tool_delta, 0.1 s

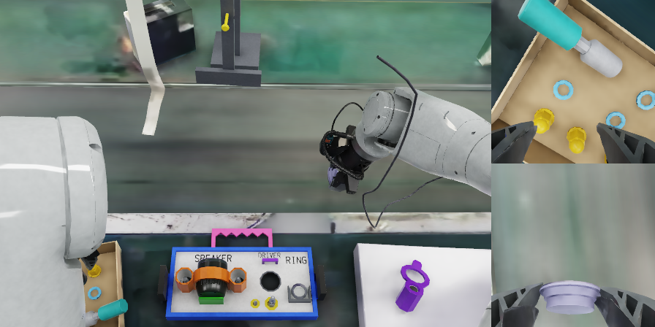R 208 800 540, -25 95 18, 12 -15 98, 46. L -295 760 293, -1 100 3, -73 1 -69, 47. Camera 855, 1 81 58, 100 -1 0

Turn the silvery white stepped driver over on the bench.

R508497502500521505454 L509493525498502499499
